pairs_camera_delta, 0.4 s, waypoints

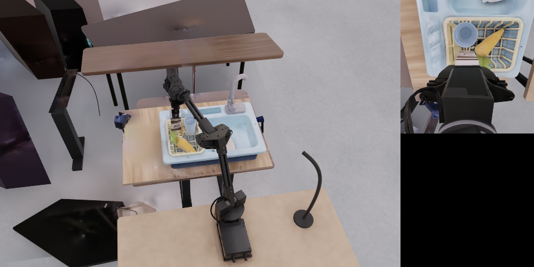R -96 -82 1308, 0 65 76, 16 75 -64, 38. Camera 1146, 1 -64 -77

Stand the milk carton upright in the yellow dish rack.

position x=+1 y=+2 z=+1 rotation rx=+1.1 ry=-0.6 rz=+0.5 grip=-38
